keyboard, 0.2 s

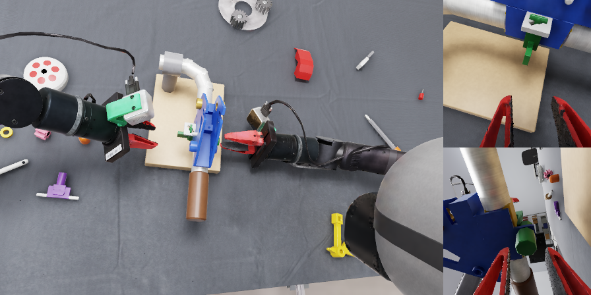R 164 610 231, -100 -7 -1, -6 97 -23, 26. L 5 584 222, 79 61 8, 20 -12 -97, 30. Camera 700, 22 92 33, 97 -24 0

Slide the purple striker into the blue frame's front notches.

R> x1 L> a10 f2 s4 k2 q4 j2 z2
